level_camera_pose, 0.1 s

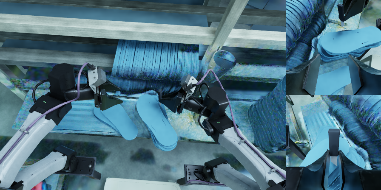R 96 606 333, -90 7 43, 43 11 89, 17. L -78 562 325, 95 19 23, 24 -3 -97, 53. Camera 858, 2 87 50, 100 -3 0
R524651333410507543543511589017 L480641331595519523524497403053

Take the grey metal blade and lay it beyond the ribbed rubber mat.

R518643327403498524524502597000 L487638328599510510510499401052
